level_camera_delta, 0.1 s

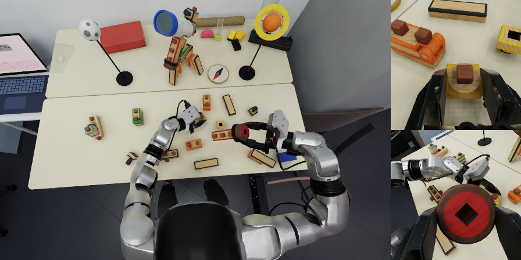R 142 486 126, -90 33 28, 38 27 89, 51. L 29 675 241, 77 47 42, 47 1 -88, 31. Camera 703, 0 96 27, 100 0 0

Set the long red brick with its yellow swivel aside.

R500500500500500500489 L481441480510506474488
